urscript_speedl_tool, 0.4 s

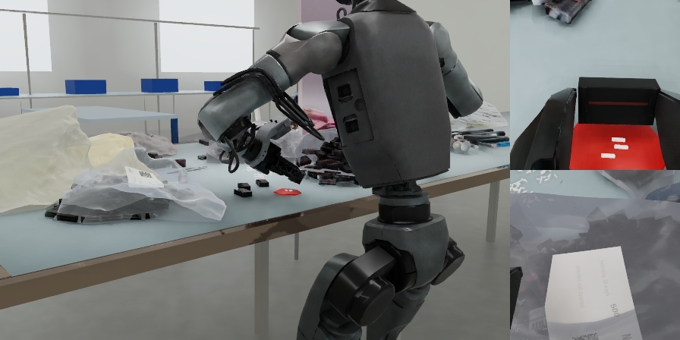R 278 58 1323, -71 60 38, 49 2 87, 82. L 82 204 1091, 78 52 35, 41 -1 -91, 37. Camera 242, 0 18 98, 100 0 0

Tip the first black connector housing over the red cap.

speedl(in_tool([0.000, 0.000, 0.000, 0.00, 0.00, 0.00]), a=5) # right
rq_move(0) # right
speedl(in_tool([0.011, -0.038, 0.016, -0.07, -0.68, 0.09]), a=5) # left
rq_move(171) # left
